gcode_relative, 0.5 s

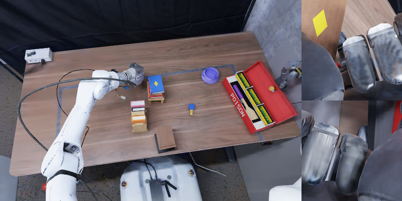R 516 -670 155, -38 -2 -92, -72 64 28, 48, tips -57 -136 240, -53 -194 241, -25 -147 137, -3 -149 134, 15 -155 126. L 719 71 131, 82 14 -55, 16 -99 0, 62, tips -79 131 229, -82 209 228, -35 153 129, -16 156 127, 5 164 120. Camera 117 77 1038, 43 -8 -90, -18 -98 0

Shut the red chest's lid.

T1 G91 G1 X-3.4 Y17.5 Z13.9 A-5.1 B-2.7 C-0.4 S50.2
T2 G91 G1 X-21.2 Y-27.7 Z50.2 A0.8 B-1.6 C-8.2 S19.1
